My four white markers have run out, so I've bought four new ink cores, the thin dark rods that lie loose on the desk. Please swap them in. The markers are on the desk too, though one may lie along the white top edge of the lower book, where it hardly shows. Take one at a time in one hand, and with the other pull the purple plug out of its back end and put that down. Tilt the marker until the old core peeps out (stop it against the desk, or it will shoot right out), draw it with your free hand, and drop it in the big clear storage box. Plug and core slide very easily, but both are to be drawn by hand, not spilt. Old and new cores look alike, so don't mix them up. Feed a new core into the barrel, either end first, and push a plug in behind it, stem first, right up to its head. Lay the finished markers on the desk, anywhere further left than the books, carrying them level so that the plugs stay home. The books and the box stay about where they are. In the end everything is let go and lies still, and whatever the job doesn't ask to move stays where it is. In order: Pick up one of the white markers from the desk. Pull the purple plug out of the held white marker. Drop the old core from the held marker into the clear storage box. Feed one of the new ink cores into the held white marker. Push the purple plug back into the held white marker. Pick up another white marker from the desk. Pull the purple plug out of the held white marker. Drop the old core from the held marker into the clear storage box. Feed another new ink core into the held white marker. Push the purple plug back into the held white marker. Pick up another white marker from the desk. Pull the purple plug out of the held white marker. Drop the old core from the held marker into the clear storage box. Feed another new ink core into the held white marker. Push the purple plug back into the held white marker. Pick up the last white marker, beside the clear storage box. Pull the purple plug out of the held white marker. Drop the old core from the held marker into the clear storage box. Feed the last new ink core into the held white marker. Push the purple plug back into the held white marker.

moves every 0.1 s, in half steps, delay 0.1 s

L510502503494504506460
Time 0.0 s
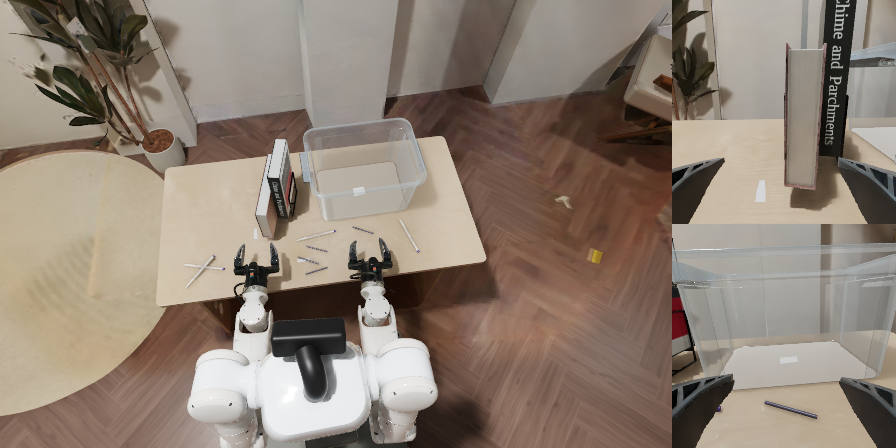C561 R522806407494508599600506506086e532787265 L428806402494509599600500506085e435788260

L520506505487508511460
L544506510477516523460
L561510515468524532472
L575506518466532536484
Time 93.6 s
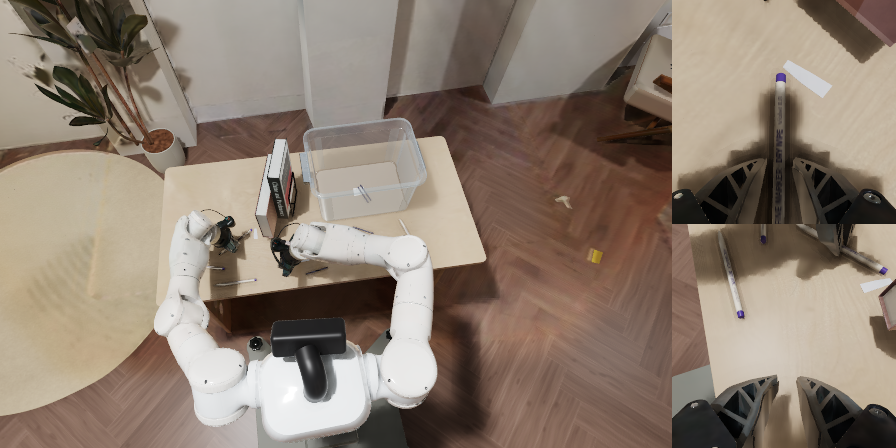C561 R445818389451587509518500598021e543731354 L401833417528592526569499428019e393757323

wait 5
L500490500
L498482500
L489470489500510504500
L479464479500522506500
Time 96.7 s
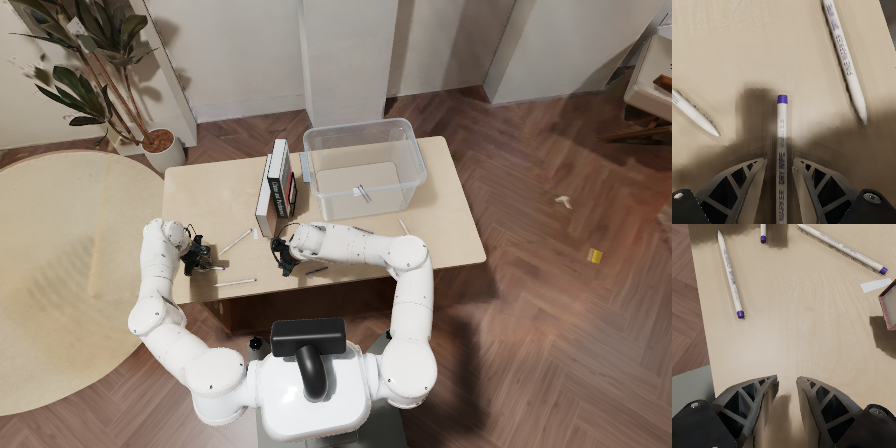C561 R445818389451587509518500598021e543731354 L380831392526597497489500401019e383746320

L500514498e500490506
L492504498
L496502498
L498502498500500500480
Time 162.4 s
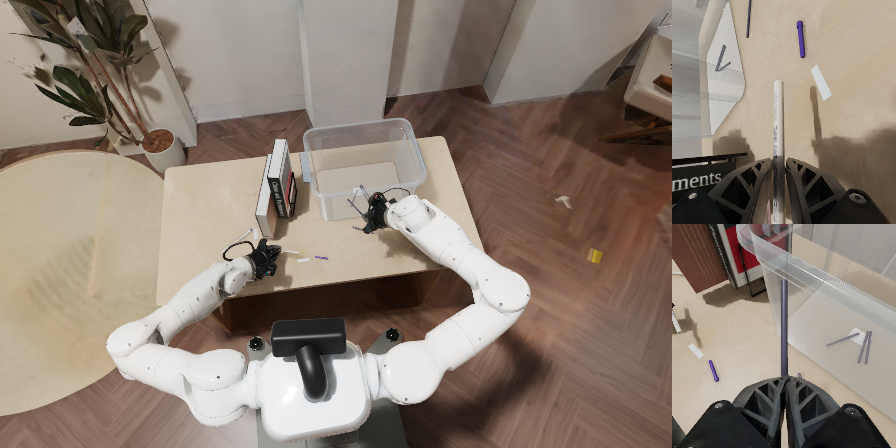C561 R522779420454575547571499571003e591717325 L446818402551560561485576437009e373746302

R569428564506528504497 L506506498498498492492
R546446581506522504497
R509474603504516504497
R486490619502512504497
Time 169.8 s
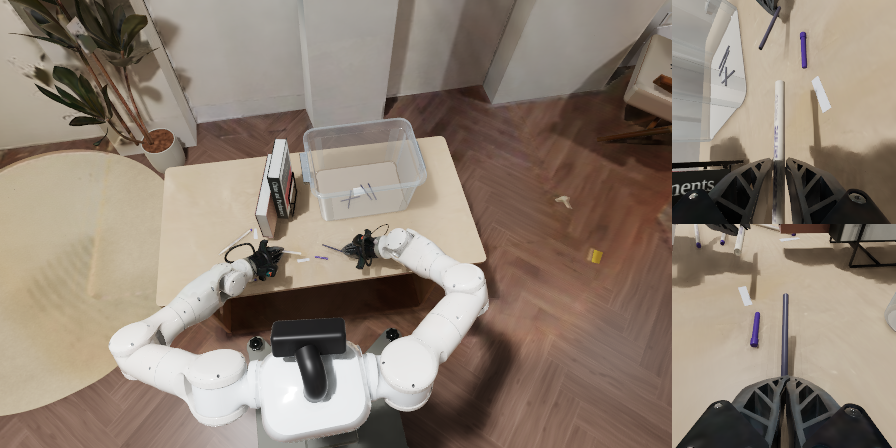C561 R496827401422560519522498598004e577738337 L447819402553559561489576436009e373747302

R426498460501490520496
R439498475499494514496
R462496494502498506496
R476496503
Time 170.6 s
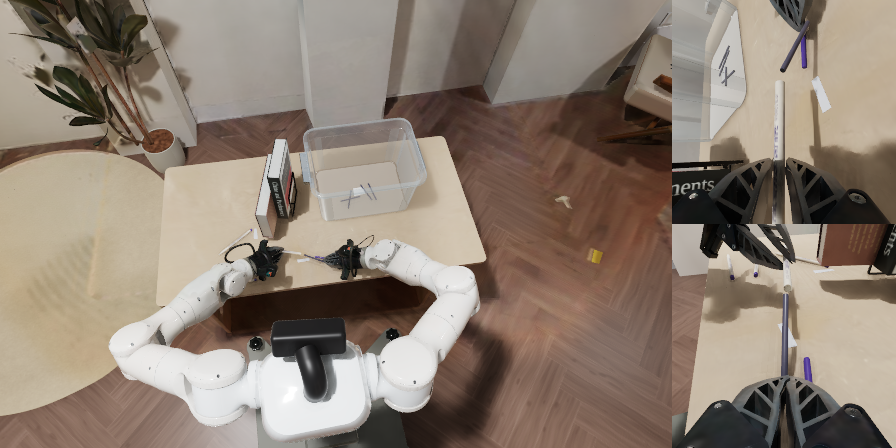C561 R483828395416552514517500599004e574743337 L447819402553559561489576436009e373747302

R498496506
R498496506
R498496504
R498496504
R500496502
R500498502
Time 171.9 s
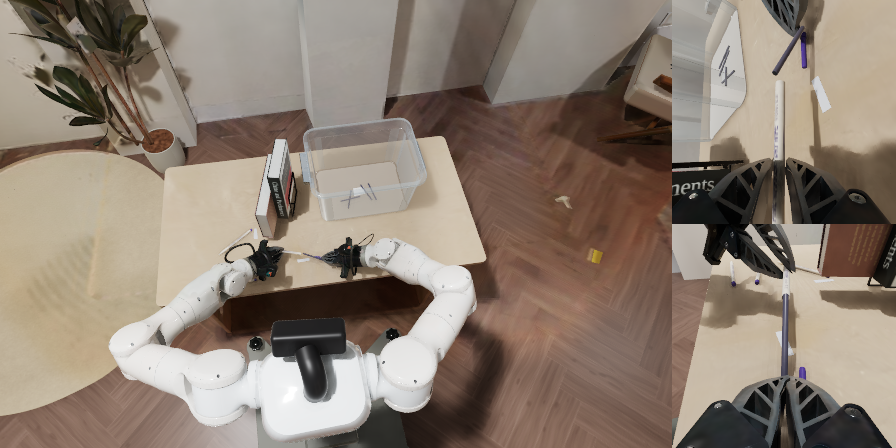C561 R482827396414548513514498599004e572744338 L447819402553559561489576436009e373747302

R492502500
R492502502
R494502502
R496502500
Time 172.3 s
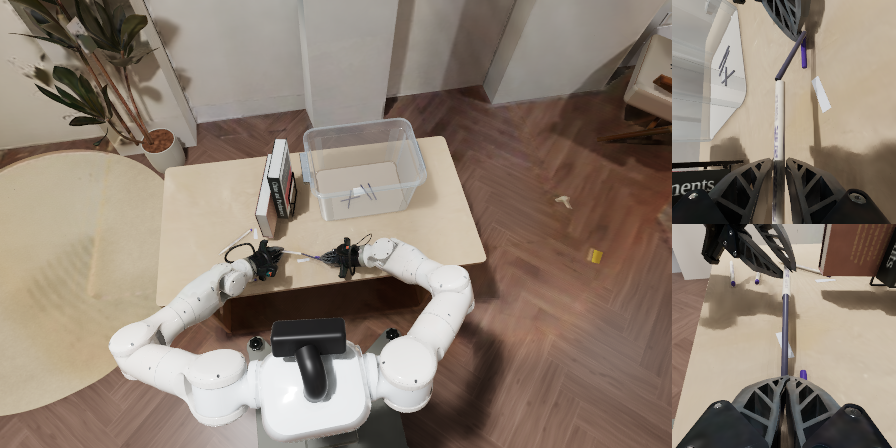C561 R480827396414549513514498599004e571744339 L447819402553559561489576436009e373747302

R496504498
R496504500
R494504500
R494504498
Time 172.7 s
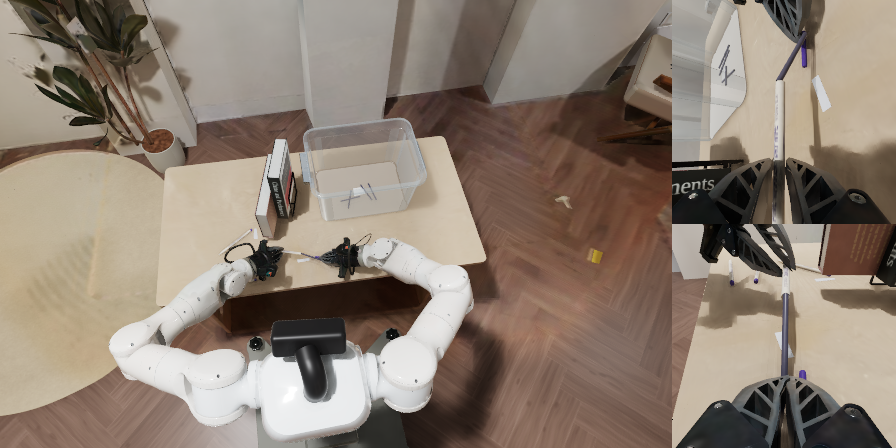C561 R480828397414549513514498599004e570745339 L447819402553559561489576436009e373747302

R496502498500500496497
R498498498498500492496
R502490496497500484496
R504484498495500478496
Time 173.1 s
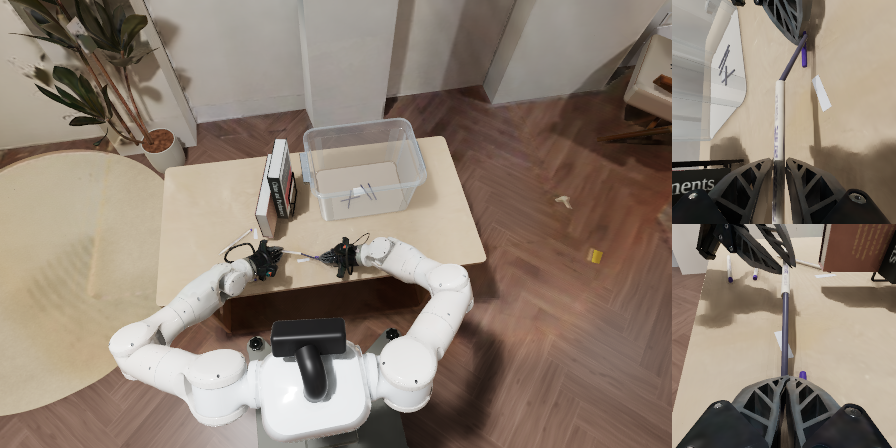C561 R479827397417554513515498599004e570742340 L447819402553559561489576436009e373747302

R504478498495498474496
R502476498495498472496
R500476500497498472496
R498476500497498472496
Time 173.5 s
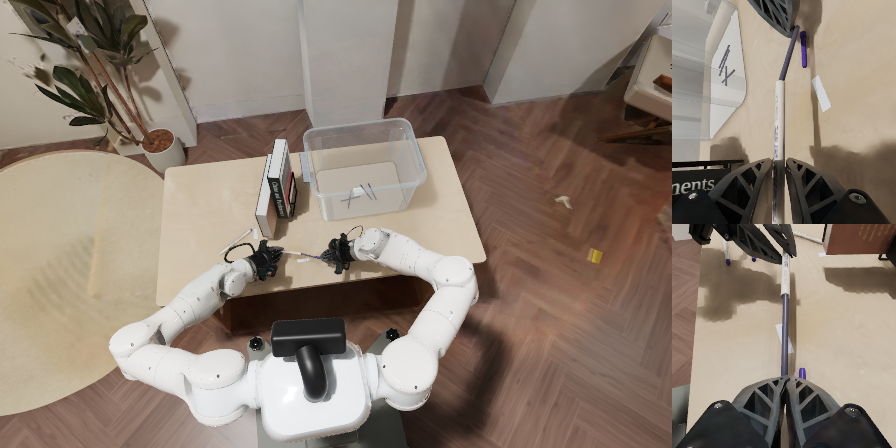C561 R481824396430571510514499599004e571734342 L447819402553559561489576437009e373747302

R496478500497498476496
R494478500497500478496
R492484500497500484496
R490488501499498488496
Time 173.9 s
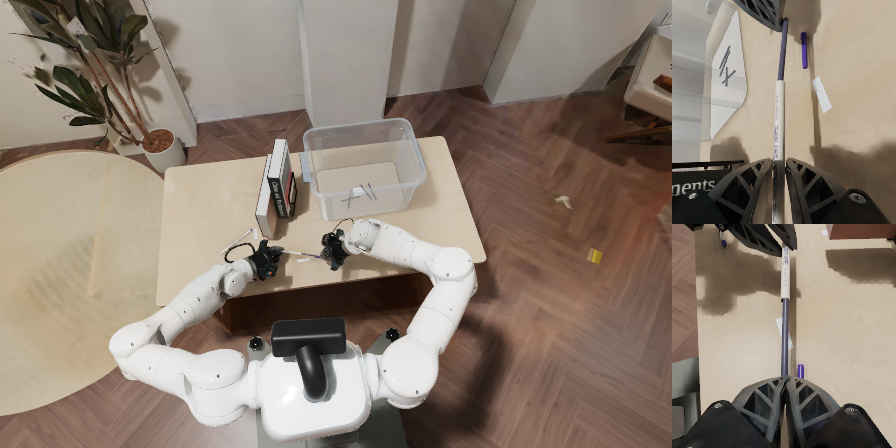C561 R480820397442581509514499599004e569729345 L447819402553559561489576437009e373747302

R496496500498500494497
hold
hold
hold
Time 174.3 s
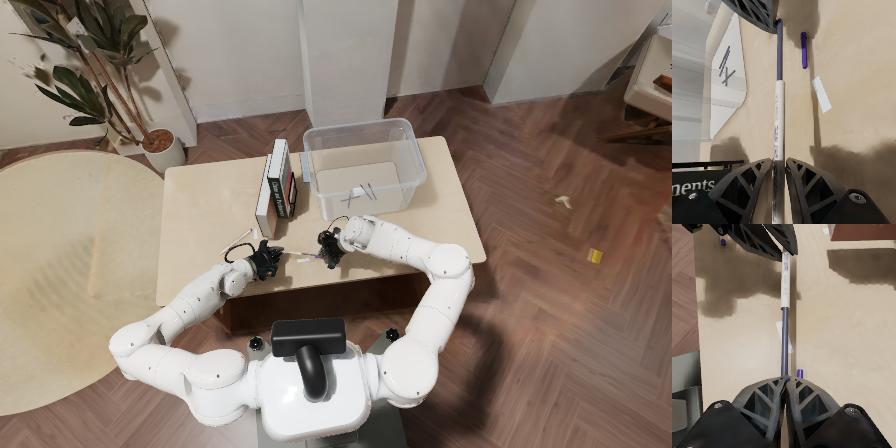C561 R479819397444583508513499599004e567728346 L447819402553559561489576437009e373747302

R492500502
R480500503
R462500506
R452500505
R450498505
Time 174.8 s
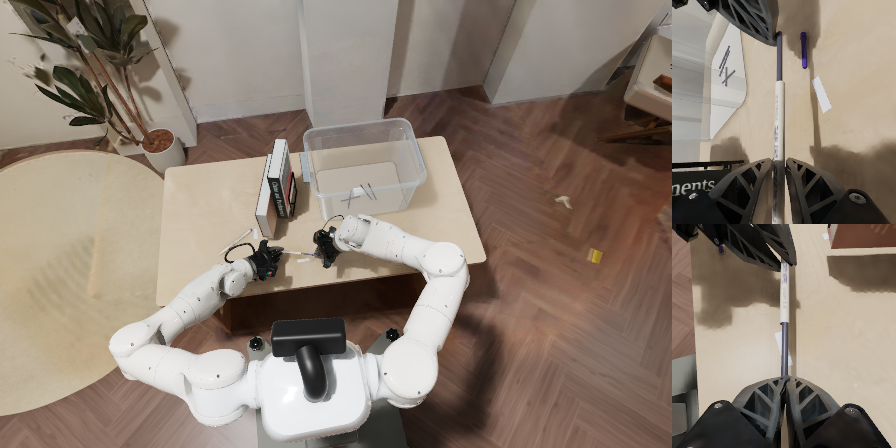C561 R474819397445583508514500599004e563728348 L447819402553559561489576437009e373747302

R452498507
R466500504
R478500503
R490500501
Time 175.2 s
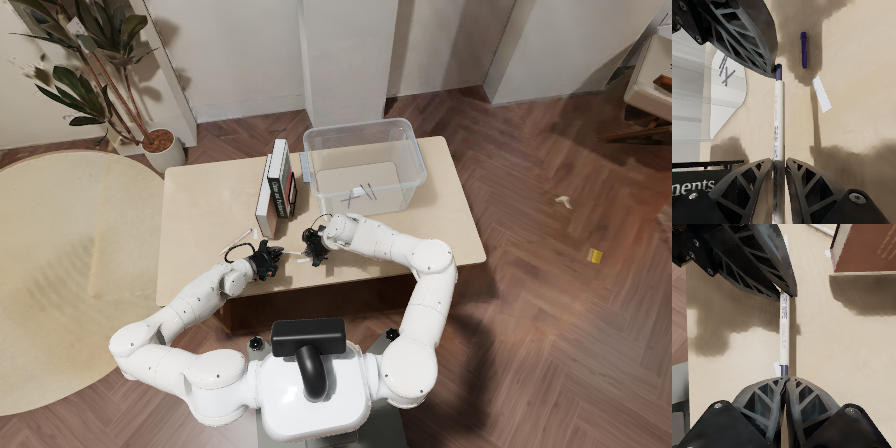C561 R466819399445583508513499599004e558729350 L447819402553559561489576437009e373747302

R494500500
R498502500500500500518
R498502500500500500518
R500500500500500500513
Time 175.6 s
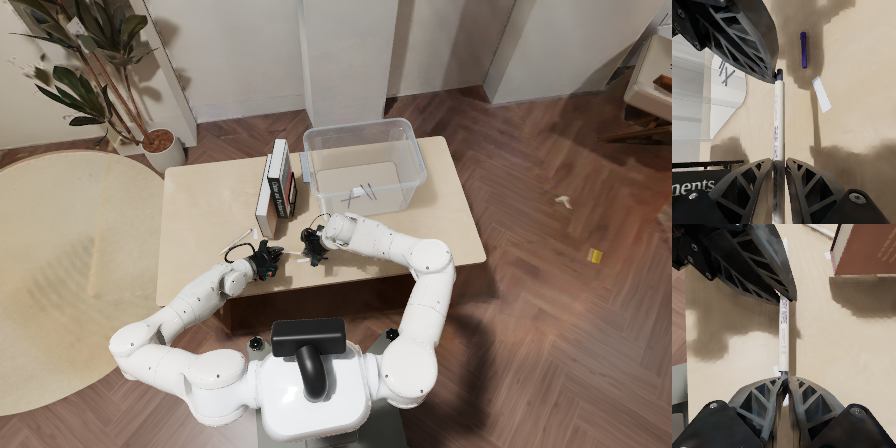C561 R465819399445583508514499599019e557729350 L447819402553559561489576437009e373747302

hold
hold
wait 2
R510502499
R520502497
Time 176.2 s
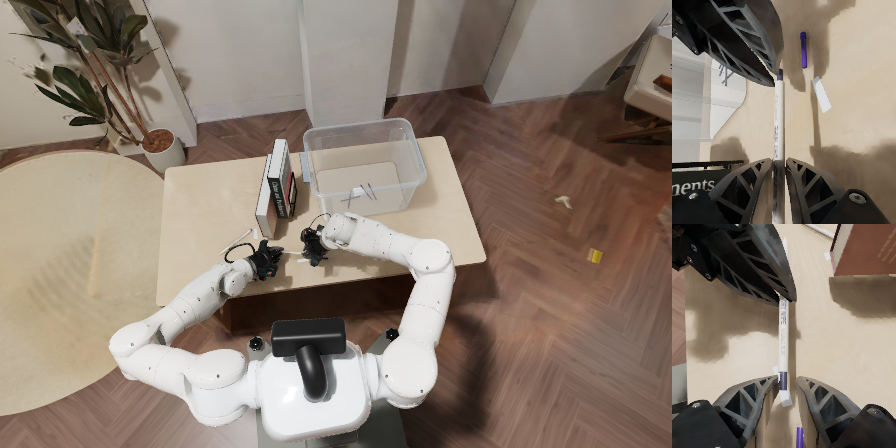C561 R466819399445583508513499599020e558729350 L447819402553559561489576436009e373747302

R550502497500502498500 L502500500498500492492
R572504496498502496500 L502500500497500486492
R592506501498504494500 L502504502495500474492
R598510503498506492500 L504504502494500462492
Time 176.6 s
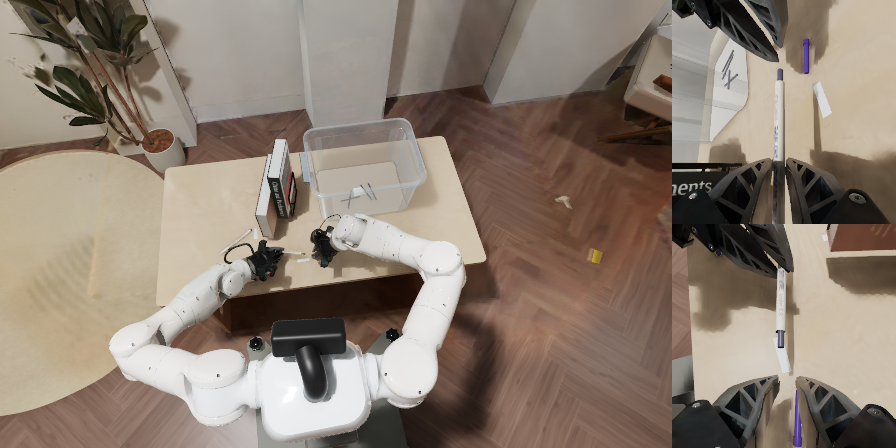C561 R478820398447584508515500599020e564728347 L448818402560553560497576435009e374749302

R582514504498504492500 L500508500492498460492
R560516503498502494500 L500508502492498460492
R532516502 L500506502496500470492
R516514503 L496506502497498482492
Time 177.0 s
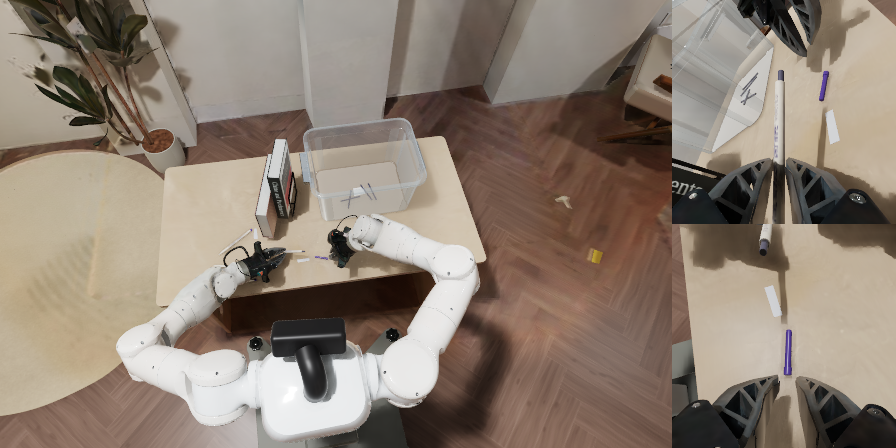C561 R490822399450586509517500599020e570726344 L449820402573538557517571431009e376752302

R506508500 L498502502498498492492
R502504498
hold
hold
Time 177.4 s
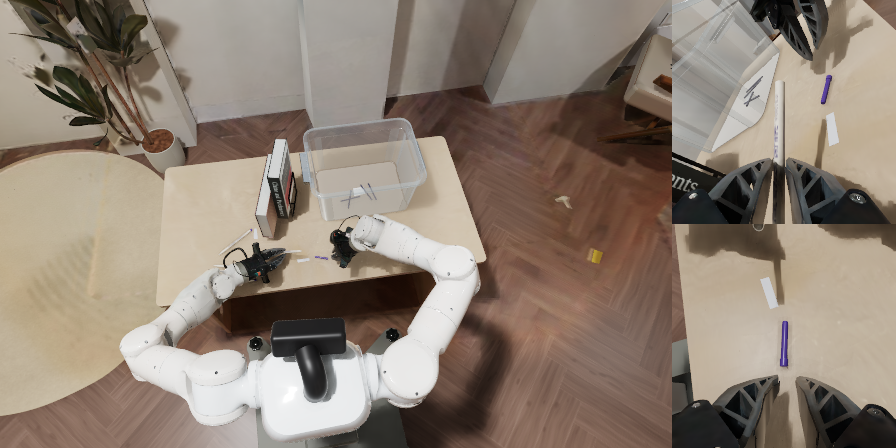C561 R491823399450586509517500599020e570727344 L449820402574536557520569431009e377754302

hold
hold
R494510500500502500500
R488518501
R480528501498504500500
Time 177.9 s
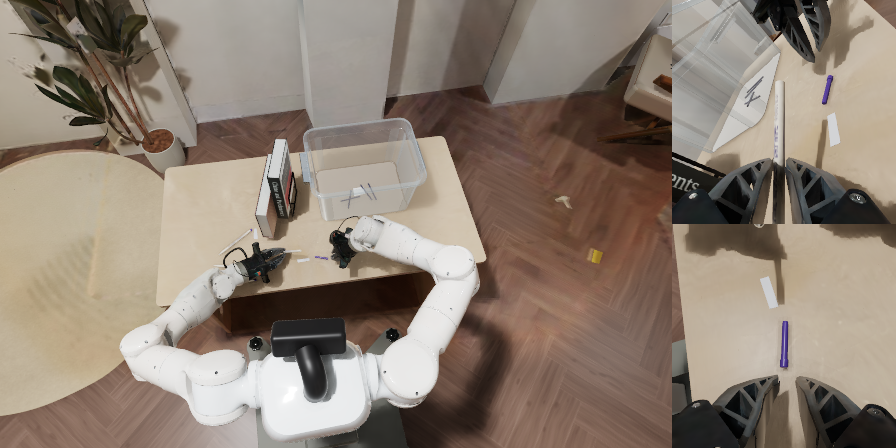C561 R490825399451586509518500598020e569728345 L449820402574536557520569431009e377754302

R476534505500506500500
R482532503
R490528501
R496516504
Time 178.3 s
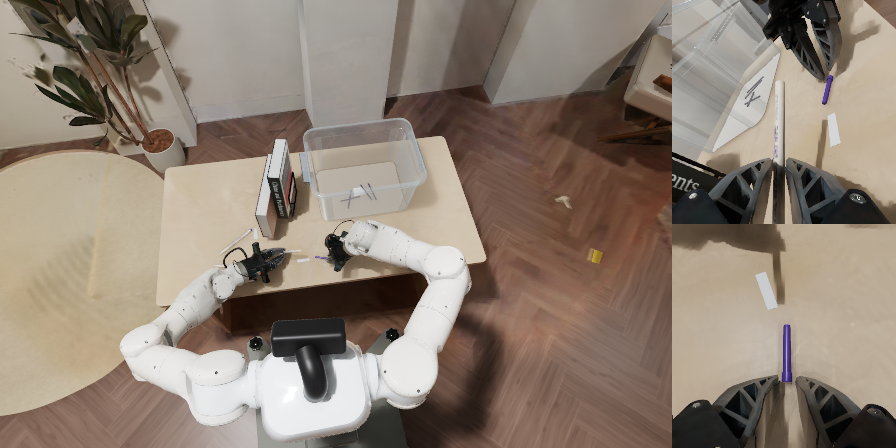C561 R486832399451587510520500598020e565732346 L449820402574536557520569431009e377754302

R498510502
R500504502
hold
R500502502500500500480
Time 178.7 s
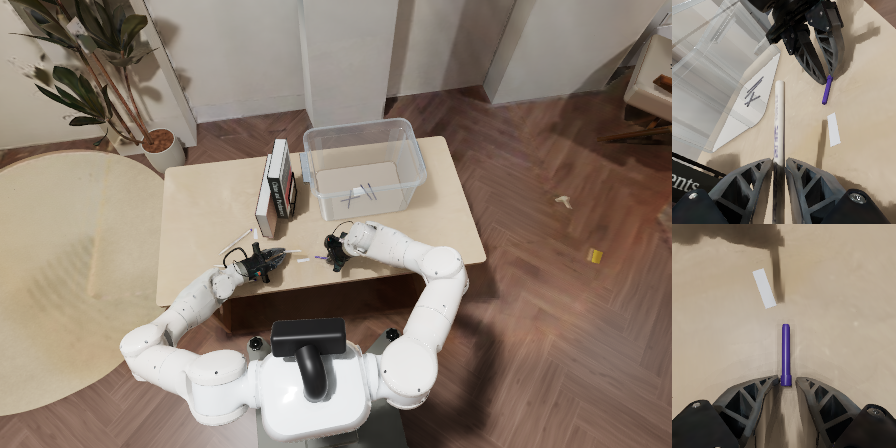C561 R486833399451586510520500598020e564733346 L449820402574536557520569431009e377754302

R500502502500500500480
R502502500500500500491
R502502500500500498494
R502502500500500498494
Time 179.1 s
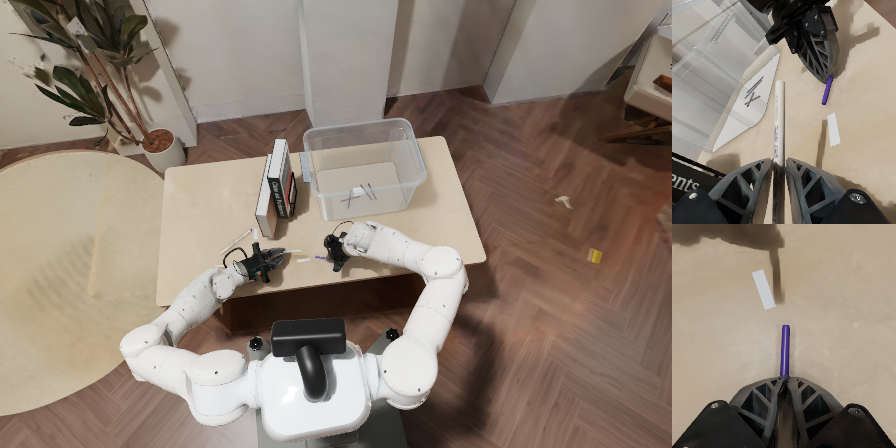C561 R486833399451586510520500598006e564733346 L449820402574536557520569431009e377754302

R502502500500500500494
hold
hold
hold
